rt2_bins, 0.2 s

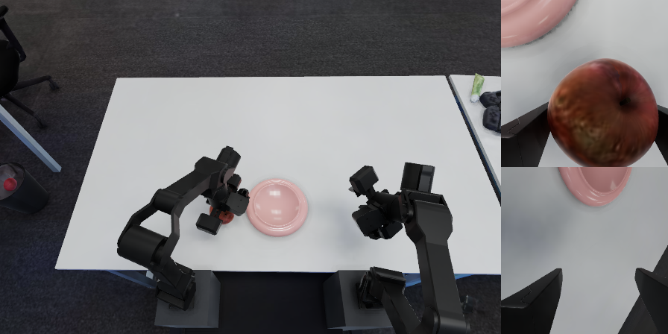R 226 -221 186, 53 33 -78, 60 51 62, 57. L 238 154 68, -2 0 -100, -93 36 2, 68. Camera -95 46 923, 49 2 -87, 0 -100 -2

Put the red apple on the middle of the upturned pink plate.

0 128 128 128 128 128 128 82 128 128 144 128 127 128 70
